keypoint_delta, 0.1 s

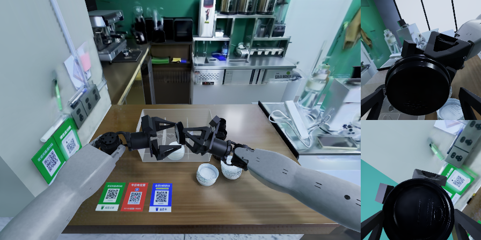R 13 395 467, -93 -30 21, -15 84 53, 80. L -18 394 462, 98 0 21, 20 31 -93, 89. Base. Camera 635, 0 58 81, 100 0 0

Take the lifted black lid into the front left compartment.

R499501500500503502501495497 L501497502502503497499500506 B500500500
